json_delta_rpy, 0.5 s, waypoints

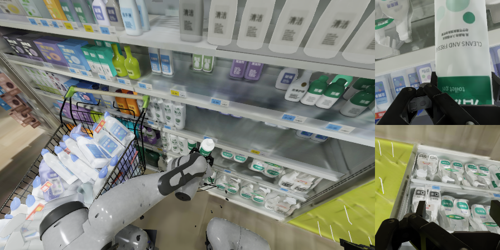R -16 -630 454, 40 -7 -91, 16 99 0, 89. L 428 -136 360, 89 -33 -31, 41 88 25, 69. Camera -88 -55 1134, 68 3 -73, 3 -100 -1

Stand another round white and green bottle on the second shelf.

{"right": {"position": {"x": 0.0, "y": 0.2, "z": 0.0}, "rotation": {"roll": 0.0, "pitch": 0.1, "yaw": 0.1}}, "left": {"position": {"x": 7.8, "y": -95.7, "z": -114.4}, "rotation": {"roll": -3.9, "pitch": -7.6, "yaw": -3.9}, "grip": 0.33}}
